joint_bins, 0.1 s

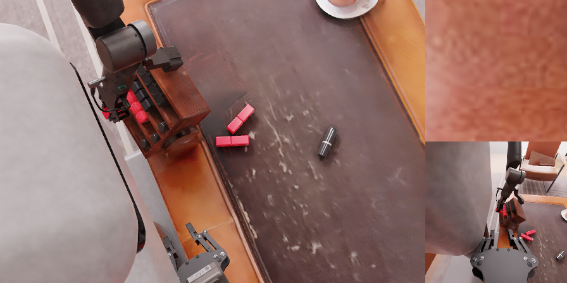R joints -3 83 -53 -134 26 -9 29, 105 -41 371, -10 90 -42, 99 11 0, 30. L joints -51 63 121 -110 -133 15 46, 65 263 112, -32 -3 -95, 13 -99 -2, 19. Camera 141 -73 1124, 9 19 -98, 91 -42 0

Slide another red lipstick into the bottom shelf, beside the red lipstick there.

128 128 128 128 128 128 128 109 132 128 123 131 129 130 128 0
